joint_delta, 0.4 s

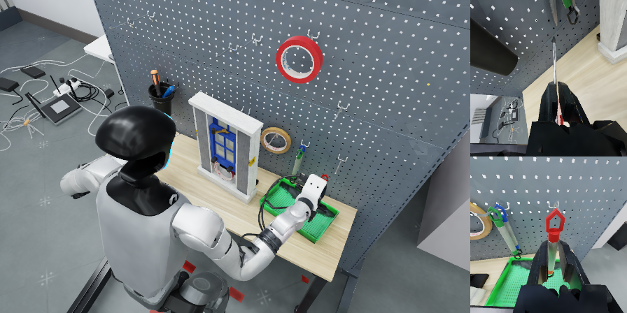R joints -25 -27 -23 2 20 26 9, 378 -311 215, 97 -11 -23, -11 -99 2, 15. L joints -6 50 -6 -15 -8 29 1, 310 267 146, 86 6 -51, -30 -74 -60, 5. Camera -223 -360 1014, 55 32 -77, 51 -86 0

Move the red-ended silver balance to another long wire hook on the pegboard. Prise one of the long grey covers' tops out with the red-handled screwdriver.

R434464492642495445543485 L518567472498607386523495
